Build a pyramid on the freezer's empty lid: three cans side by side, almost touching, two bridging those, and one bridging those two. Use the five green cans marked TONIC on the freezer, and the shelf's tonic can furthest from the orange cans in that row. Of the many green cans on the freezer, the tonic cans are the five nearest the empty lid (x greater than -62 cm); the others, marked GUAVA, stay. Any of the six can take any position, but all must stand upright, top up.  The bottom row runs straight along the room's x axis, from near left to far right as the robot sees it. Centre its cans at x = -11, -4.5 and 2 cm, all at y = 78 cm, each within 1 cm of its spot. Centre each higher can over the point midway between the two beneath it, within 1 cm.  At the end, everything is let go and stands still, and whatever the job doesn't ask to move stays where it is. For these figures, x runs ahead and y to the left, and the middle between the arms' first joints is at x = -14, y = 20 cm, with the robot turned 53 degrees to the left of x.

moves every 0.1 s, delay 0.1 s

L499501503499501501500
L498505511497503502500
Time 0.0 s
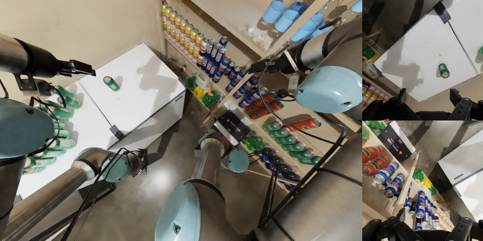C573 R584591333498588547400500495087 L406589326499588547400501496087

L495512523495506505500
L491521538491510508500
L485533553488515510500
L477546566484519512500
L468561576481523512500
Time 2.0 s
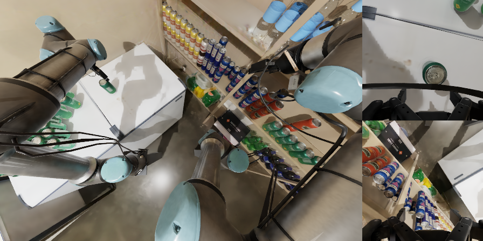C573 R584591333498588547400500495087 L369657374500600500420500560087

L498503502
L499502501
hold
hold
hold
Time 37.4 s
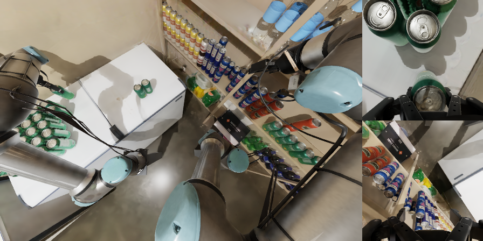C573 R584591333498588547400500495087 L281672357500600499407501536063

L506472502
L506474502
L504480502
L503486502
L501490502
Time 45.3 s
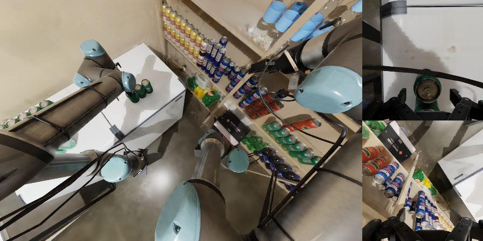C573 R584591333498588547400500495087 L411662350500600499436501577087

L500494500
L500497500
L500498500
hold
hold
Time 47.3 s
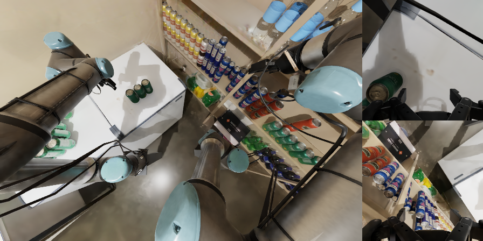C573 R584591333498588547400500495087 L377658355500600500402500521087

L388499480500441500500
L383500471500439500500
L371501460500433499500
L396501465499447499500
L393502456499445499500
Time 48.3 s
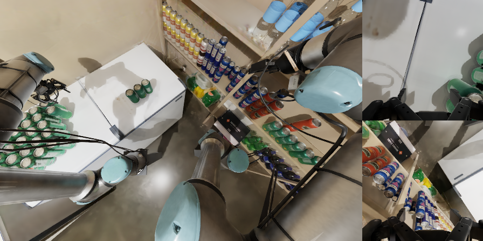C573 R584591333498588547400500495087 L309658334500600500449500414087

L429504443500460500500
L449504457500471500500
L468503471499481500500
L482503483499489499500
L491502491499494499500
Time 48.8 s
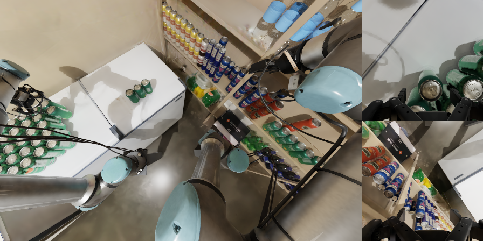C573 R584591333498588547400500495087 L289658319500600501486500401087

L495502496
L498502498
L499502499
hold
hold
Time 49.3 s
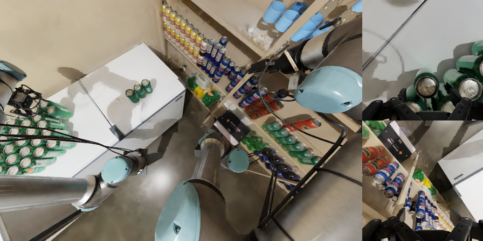C573 R584591333498588547400500495087 L287658317500600500489500401087

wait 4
L500505500
L501511501
L501517501
L501522501
L501524501
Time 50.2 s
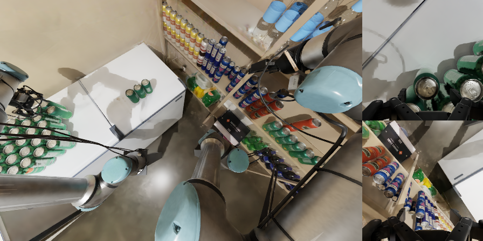C573 R584591333498588547400500495087 L287661317500600500490500401087

L501525500
L501525500
L501525500
L501525500
L501524500
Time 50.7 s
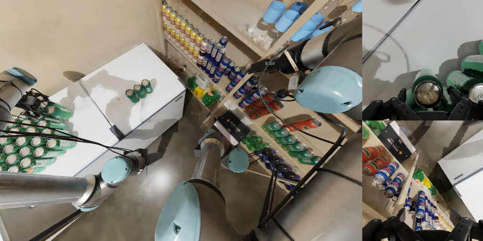C573 R584591333498588547400500495087 L287668317500600500490500401087

L501520500
L501515500
L500510500
L500505500
L500502500
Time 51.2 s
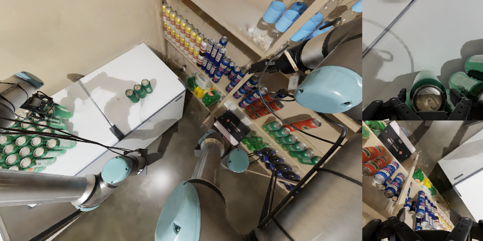C573 R584591333498588547400500495087 L287673317500600500490500401087

L501500500500500500460
L501500500500500500460
L501500500500500500460
hold
L501500500500500500460
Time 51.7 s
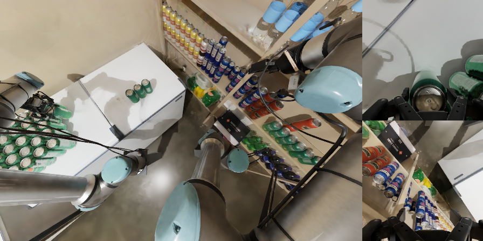C573 R584591333498588547400500495087 L287673317501600500490500401070

L500500500500500500460
L500500500500500500460
L500500500500500500460
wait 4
L501496500
L501492500
L503486501
L504480502
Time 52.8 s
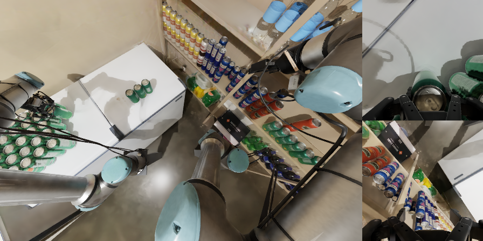C573 R584591333498588547400500495087 L288673317501600500490500401063

L504476503
L504474503
L505473503
L504476503
L503481503
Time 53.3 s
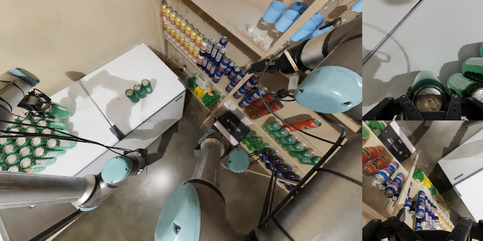C573 R584591333498588547400500495087 L289667317501600499490500401063

L501487502
L500491502
L500494501
L499495501
L499496501
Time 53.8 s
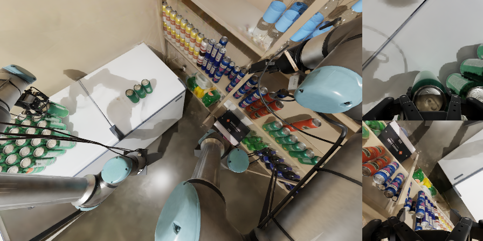C573 R584591333498588547400500495087 L290664318501600499490500401063

L499498501
hold
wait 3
L504500504500502500490
L514497516500509500490
L530493533500518500490
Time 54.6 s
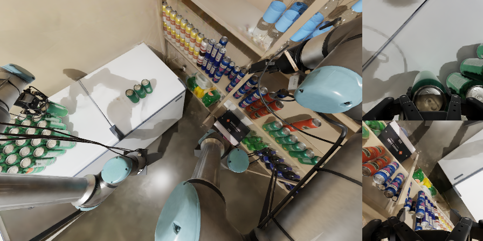C573 R584591333498588547400500495087 L290663318500600500489500401063

L551488553500530500490
L575483571500542500490
L599478586500553500490
L584482569500544500490
L601480574500551500490
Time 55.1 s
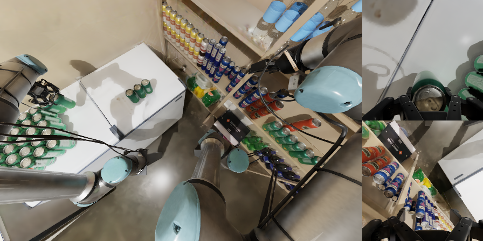C573 R584591333498588547400500495087 L306659335500600500458500409063

L619477575500558500490
L598482559499548500490
L619479561499556500490
L590485542499542500490
L612481544499551500490
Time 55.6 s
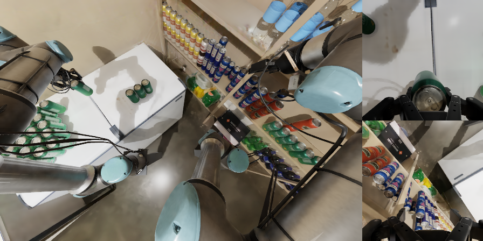C573 R584591333498588547400500495087 L338653356500600500417500444063

L633478542500560500490
L611482532500550500490
L628480528500557500490
L637479520500561500490
L610483513499549500490
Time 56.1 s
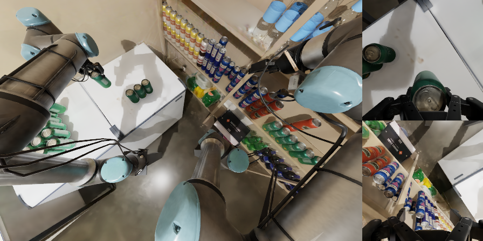C573 R584591333498588547400500495087 L372646368500600500400500495063

L619482507499553500490
L619482500499554500490
L620482494500555500490
L614484489500553500490
L596487486500545500490
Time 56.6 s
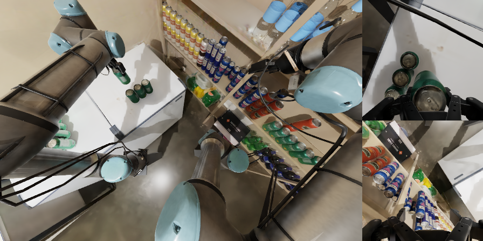C573 R584591333498588547400500495087 L409640370500600500413500550063

L572491487500534500490
L546494490499522500490
L526497493499513500490
L513499495499507500490
L506500497500503500490
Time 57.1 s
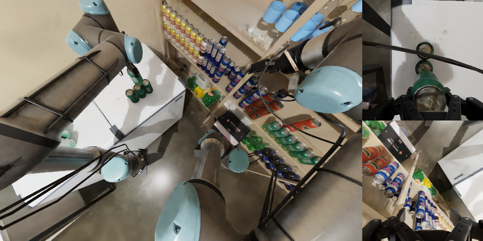C573 R584591333498588547400500495087 L429637367500600500434500575063

L503500498
hold
hold
hold
hold
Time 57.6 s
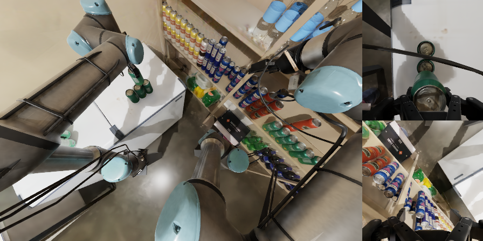C573 R584591333498588547400500495087 L431637367501600500436500577063

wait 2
L499506501
L500512501
L500516501
L500518501
L500518501
L500515501
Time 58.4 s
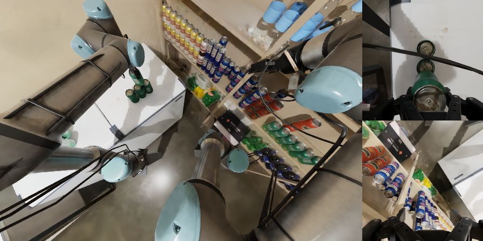C573 R584591333498588547400500495087 L431640367501600500436500577063

L500512500
L500509500499500501524
L500506500499500501524
L500504500499500501524
L500503500499500500524
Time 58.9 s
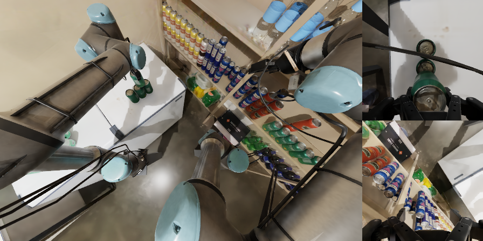C573 R584591333498588547400500495087 L431643367500600500436500577063

L500502500499500500523
L500502500500500500509
hold
hold
hold
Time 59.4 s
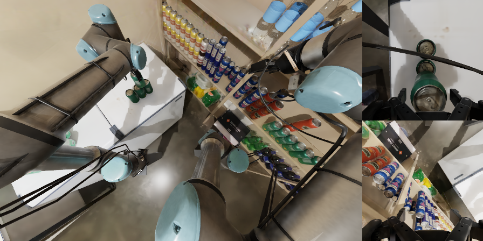C573 R584591333498588547400500495087 L431644367500600500436500577087

hold
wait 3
L500493500
L500487500
L500481500
L500476501
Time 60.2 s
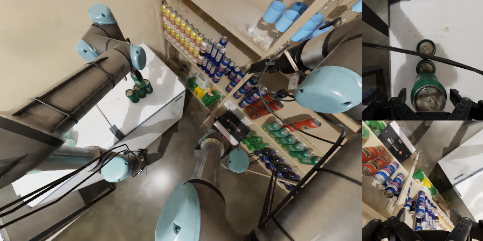C573 R584591333498588547400500495087 L431643367500600500436500577087

L500480501
L500479501
L500478500
L500476500
L500475500
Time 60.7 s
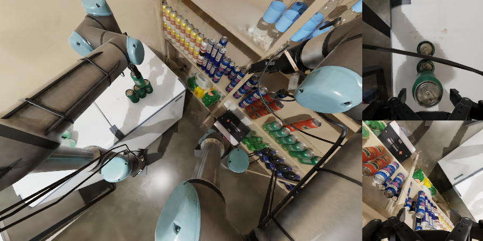C573 R584591333498588547400500495087 L431637367500600500436500577087

L500479500
L500485501
L500490501
L500494501
L500496501
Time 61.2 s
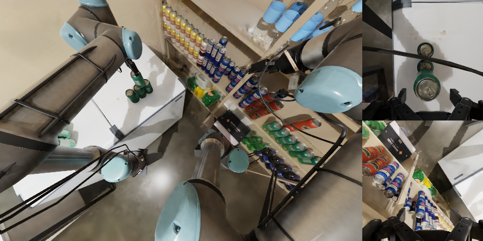C573 R584591333498588547400500495087 L431632367500600500436500577087

L500497500
L500498500
hold
hold
hold
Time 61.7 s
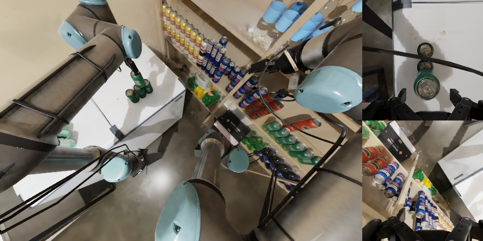C573 R584591333498588547400500495087 L431631367500600500436500577087

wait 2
L495501502
L481503507500498500500
L458506514500495500500
L430510521499491500500
L399514526499488500500
L369518526499485500500
L390516519500487500500
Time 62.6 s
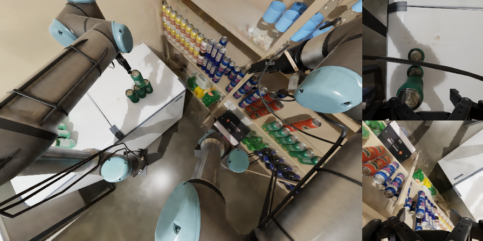C573 R584591333498588547400500495087 L416633371500600500431500573087

L369520513500485500500
L348523502500484500500
L375520499500487500500
L351524487500484500500
L389519487500488500500
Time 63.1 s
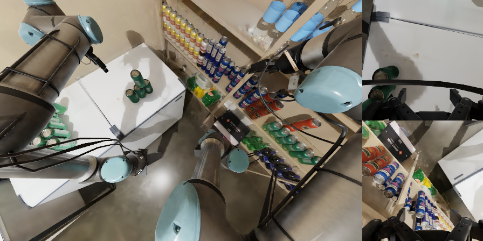C573 R584591333498588547400500495087 L376638375500600500421500561087

L364524473500486500500
L396519477500489500500
L369525460500487500500
L400520467500490500500
L376525449500487500500
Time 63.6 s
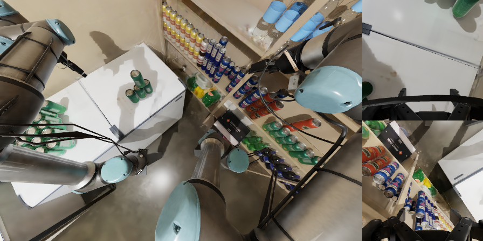C573 R584591333498588547400500495087 L340644369500600500413500550087

L405520458499490500500
L385525440499488500500
L413520452499491500500
L398524436500489500500
L393526424500488500500
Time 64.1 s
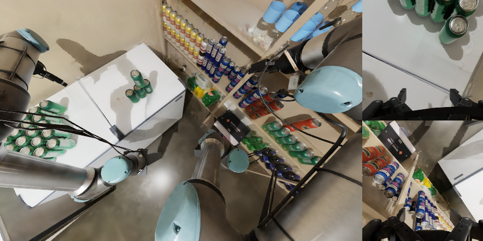C573 R584591333498588547400500495087 L308650355500600500408500540087

L414522437500490499500
L416523432500490499500
L429521437500491499500
L443517447500493500500
L460513462500495500500
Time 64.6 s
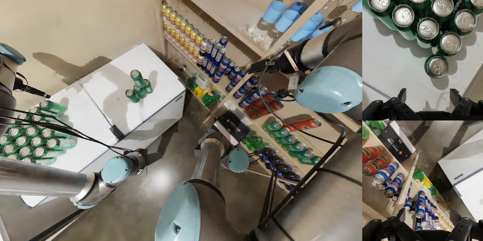C573 R584591333498588547400500495087 L281656336500600500404500530087

L476509476500497500500
L487506487
L494504494
L497503497
L498503499
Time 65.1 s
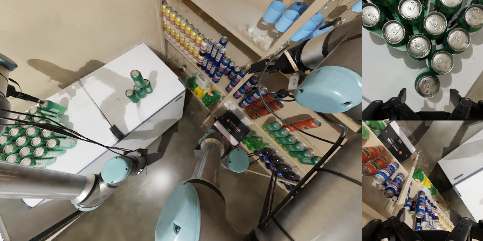C573 R584591333498588547400500495087 L273658328500600500404500526087

L499502499
hold
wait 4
L501506501
L500512501
L500516500
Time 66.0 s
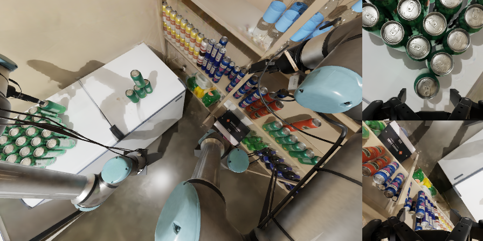C573 R584591333498588547400500495087 L273659328500600500403500526087

L501521500
L501523500
L501524500
L501525500
L501526500
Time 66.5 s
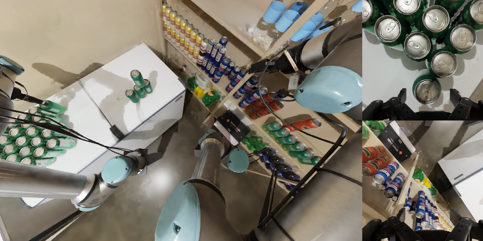C573 R584591333498588547400500495087 L273665328500600500403500526087

L501526500
L501525500
L501520499
L501515499
L501510499
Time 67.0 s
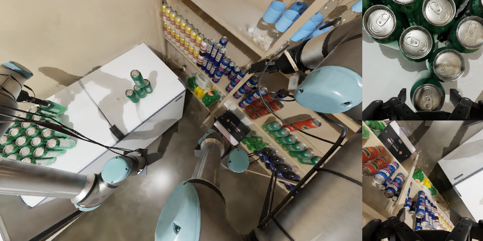C573 R584591333498588547400500495087 L273672328500600500403500526087

L501505500
L501502500
L501501500500500500460
L501500500500500500460
L501500500500500500460
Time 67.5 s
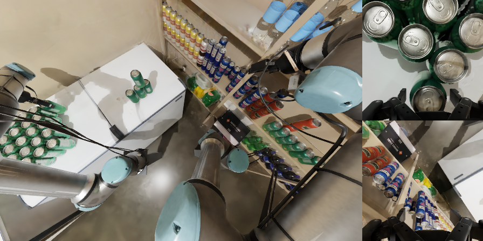C573 R584591333498588547400500495087 L273673328500600500403500526087

hold
L501499500500500500460
L501499500500500500460
L500499500500500500460
L500499500500500500460
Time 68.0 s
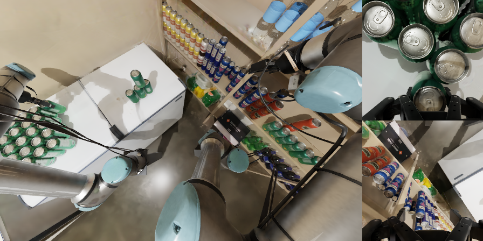C573 R584591333498588547400500495087 L273673328500600500403500526063

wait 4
L501495500
L501491500
L502486501
L503480502
L504477502
L505475502
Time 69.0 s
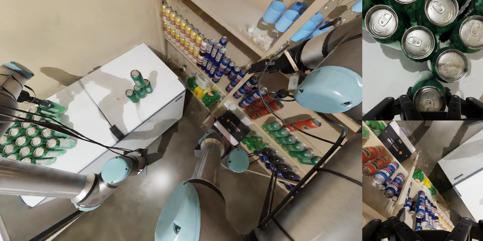C573 R584591333498588547400500495087 L274671328500600500404501526063

L505474502
L505477502
L503482502
L502488501
L500493501
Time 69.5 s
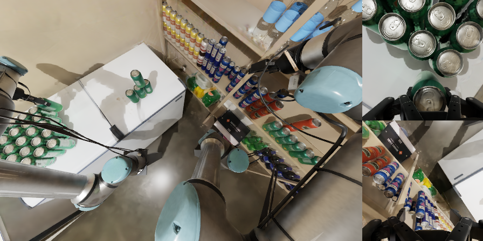C573 R584591333498588547400500495087 L275665328500600500404501526063

L500495501
L499497501
L499497501
L499498501
L499498501
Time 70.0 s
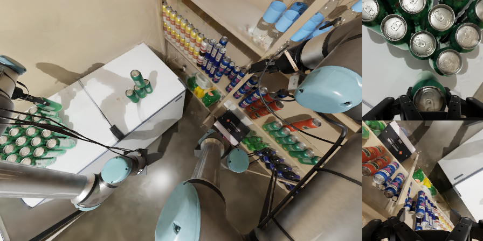C573 R584591333498588547400500495087 L276664328500600500404500526063

hold
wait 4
L507499505
L526493521500503500490
L556484543500507500490
L594475566499512500490
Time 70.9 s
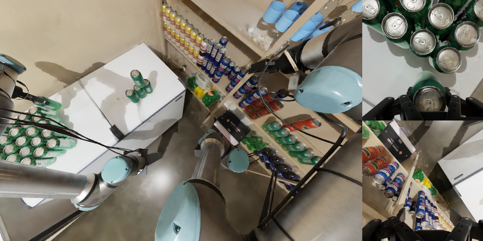C573 R584591333498588547400500495087 L277662330500600500404500527063

L584478557499511499490
L614472567499514499490
L588480548499511499490
L621474556500514500490
L596480541500511500490
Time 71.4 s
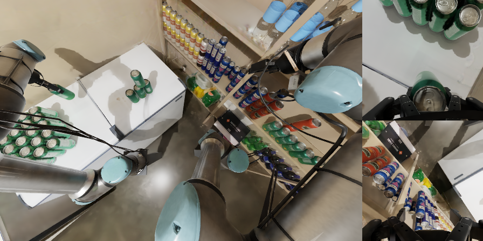C573 R584591333498588547400500495087 L304655349500600500408500538063

L631474545500515500490
L603481532500512500490
L636476531499516500490
L606482521499513500490
L635479516499516500490
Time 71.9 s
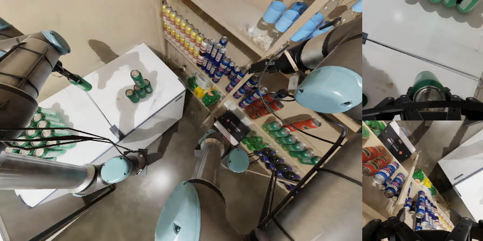C573 R584591333498588547400500495087 L339647361500600500414500551063

L604484508499513500490
L628482501499516500490
L642482490499518500490
L616486489499515500490
L620487480500516500490
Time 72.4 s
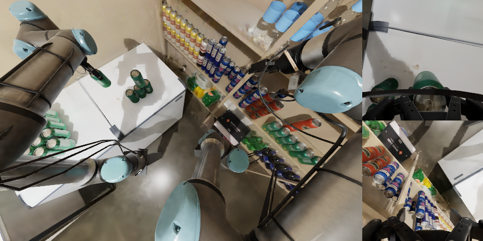C573 R584591333498588547400500495087 L376641364500600500423500564063

L611489474500515500490
L601491471500514500490
L580494474499511500490
L553497480499508500490
L531499487499505500490
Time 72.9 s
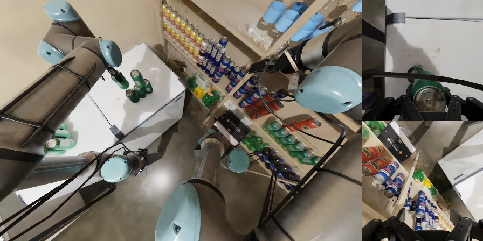C573 R584591333498588547400500495087 L408637358500600500433500575063

L515501492
L507501495
L503502497
L501502498
L500502499
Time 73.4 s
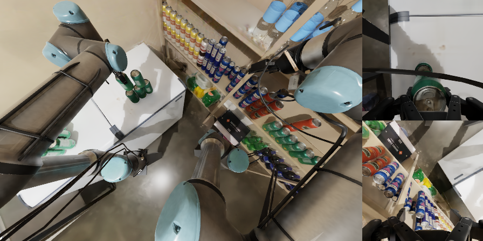C573 R584591333498588547400500495087 L414637355500600500436500577063

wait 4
L503504502
L507509503
L511513504
L513515504
L511515503
